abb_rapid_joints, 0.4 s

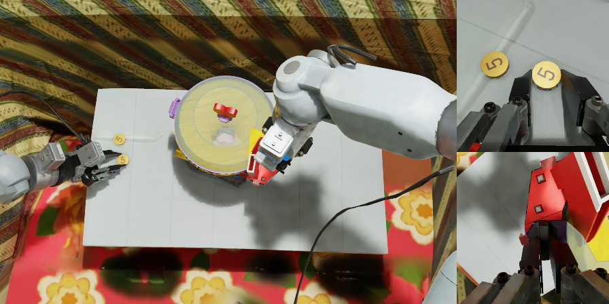R joints 54 71 -111 97 28 5 -49, 426 -84 214, -5 4 -100, 50 87 1, 9. L joints -19 -38 122 -77 -73 -26 16, 439 270 13, 35 -60 -72, -86 -50 0, 27. Camera 117 -5 1316, 27 2 -96, 7 -100 0
T_ROB_R: MoveAbsJ [54.1,71.2,-111.0,97.5,27.8,5.0,-48.6], vmax, fine, tool0;
T_ROB_R: g_MoveTo 8.7;
T_ROB_L: MoveAbsJ [-18.8,-37.7,121.9,-77.1,-73.3,-26.5,16.1], vmax, fine, tool0;
T_ROB_L: g_MoveTo 27.4;

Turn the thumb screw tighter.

T_ROB_R: MoveAbsJ [53.9,70.5,-110.5,98.1,30.4,1.0,-48.6], vmax, fine, tool0;
T_ROB_R: g_MoveTo 0.0;
T_ROB_L: g_MoveTo 20.8;
